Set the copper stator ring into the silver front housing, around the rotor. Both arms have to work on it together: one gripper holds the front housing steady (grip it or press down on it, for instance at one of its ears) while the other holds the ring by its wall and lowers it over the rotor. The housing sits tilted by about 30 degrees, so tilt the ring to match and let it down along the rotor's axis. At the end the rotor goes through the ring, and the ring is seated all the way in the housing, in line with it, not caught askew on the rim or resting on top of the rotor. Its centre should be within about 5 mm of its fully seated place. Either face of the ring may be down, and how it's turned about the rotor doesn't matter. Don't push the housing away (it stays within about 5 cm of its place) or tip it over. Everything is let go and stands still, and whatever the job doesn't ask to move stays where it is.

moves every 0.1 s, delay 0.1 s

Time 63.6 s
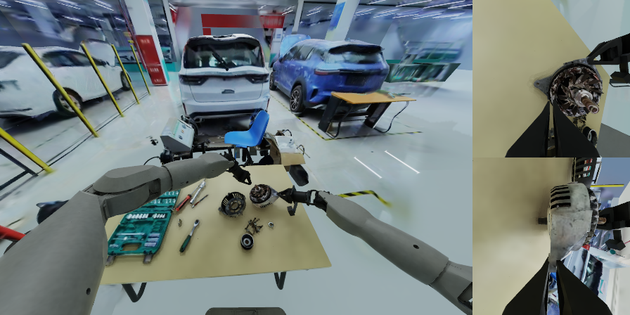C540 R560666362426549546453413518009e648616242 L524659378565576490545452425000e422585303 E500540

L505510497501504499500
L504508498
L505505499e504513496
L505505500e504514496
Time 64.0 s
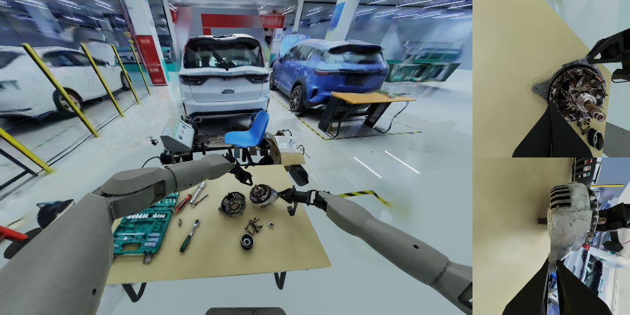C540 R560666362426549546453413518009e648616242 L525663377564576490542454422000e424588303 E500540

L504508496
L502511494
L503508496
L504505498
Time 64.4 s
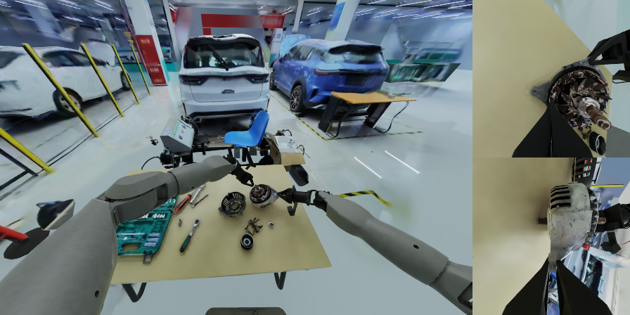C540 R560666362426549546453413518009e648616242 L527666375565575488542452423000e425591302 E500540

L504504498
L505504498
L506506496
L506506496e504509497
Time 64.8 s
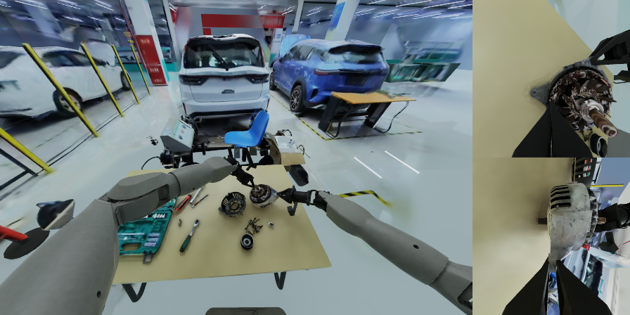C540 R560666362426549546453413518009e648616242 L528667375565576489542453423000e426593302 E500540

L504503497e503507497
L503502497
L501501497
L502498499
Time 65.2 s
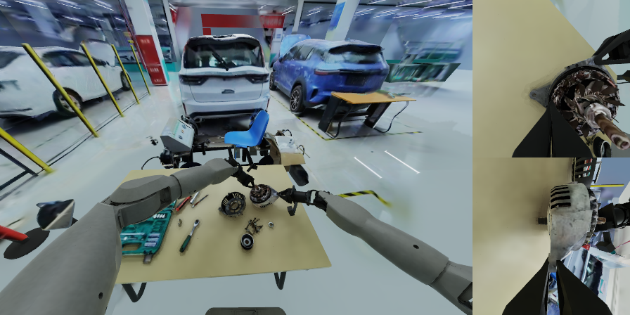C540 R560666362426549546453413518009e648616242 L528669375565576490542453422000e427595301 E500540

L502498499
L502498499
L501498499
L502498499
L501498500
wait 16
L502498497
L503498495
L505498493
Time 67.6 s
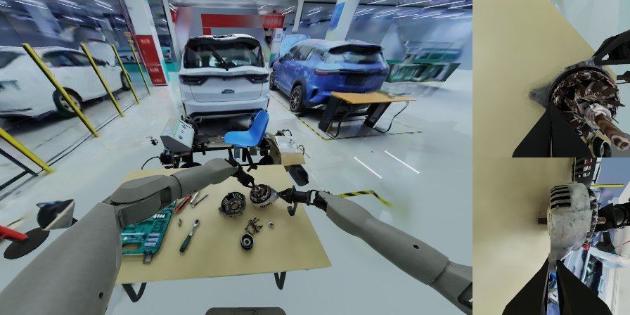C540 R560666362426549546453413518009e648616242 L528669375564576490543454422000e427595301 E500540

L506498491
L507499490
L509499488
L510499487
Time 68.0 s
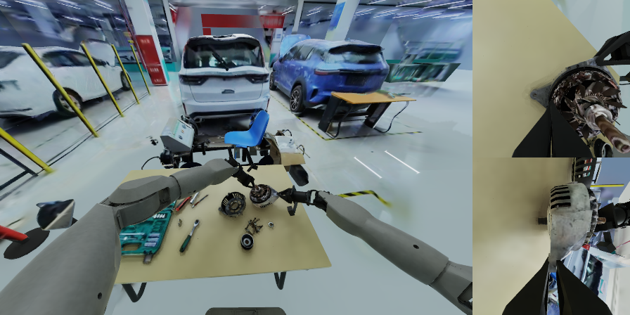C540 R560666362426549546453413518009e648616242 L528669375564577492544455422000e426595301 E500540

L511499487498502498500
L512500486497502498500
L513501486497502498500
L513501486497502498500
L513500486498502498500
L512500486498503498500
